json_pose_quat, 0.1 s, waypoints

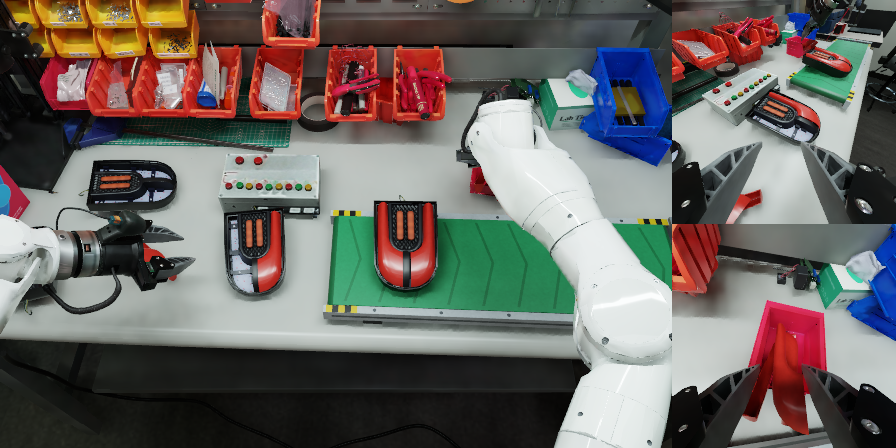R 710 -304 94, 55 -19 -81, -11 -98 16, 48. L 514 272 123, 38 -69 -62, -88 -48 0, 44. Camera -9 -12 965, 56 2 -83, -2 -100 -4
{"right": {"position": [0.710, -0.304, 0.094], "rotation": [0.093, 0.952, -0.028, 0.291], "gripper": 0.048}, "left": {"position": [0.514, 0.272, 0.123], "rotation": [0.224, 0.774, -0.457, 0.376], "gripper": 0.044}}

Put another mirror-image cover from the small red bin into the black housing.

{"right": {"position": [0.724, -0.310, 0.072], "rotation": [0.094, 0.951, -0.030, 0.294], "gripper": 0.030}, "left": {"rotation": [0.223, 0.772, -0.460, 0.378], "gripper": 0.045}}
